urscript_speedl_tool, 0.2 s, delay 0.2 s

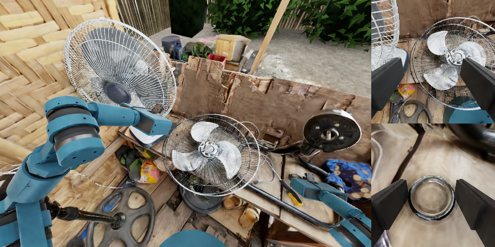R 517 701 204, 15 74 65, 98 -1 -21, 55. L -100 357 323, 38 74 56, 83 0 -56, 67. Camera 727, -5 76 65, 100 7 0

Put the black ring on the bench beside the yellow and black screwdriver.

speedl(in_tool([0.000, 0.000, 0.000, 0.00, 0.00, 0.00]), a=5) # right
rq_move(14) # right
speedl(in_tool([0.000, 0.000, 0.000, 0.00, 0.00, 0.00]), a=5) # left
rq_move(16) # left
